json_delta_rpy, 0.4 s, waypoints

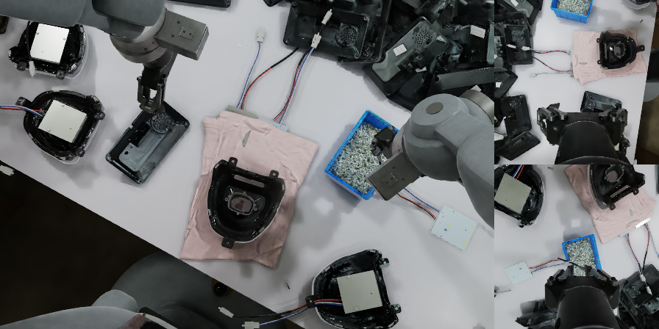R 473 -157 98, 13 8 -99, 39 91 13, 26. L 406 207 162, 6 -5 -100, -99 -13 -5, 101. Camera 192 -46 950, 19 10 -98, 48 -88 0

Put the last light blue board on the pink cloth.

{"right": {"position": {"x": -5.8, "y": -155.8, "z": 11.3}, "rotation": {"roll": -0.6, "pitch": 13.8, "yaw": 14.4}, "grip": 0.82}, "left": {"position": {"x": 0.1, "y": 0.1, "z": 0.2}, "rotation": {"roll": 0.1, "pitch": 0.0, "yaw": 0.0}, "grip": 1.00}}
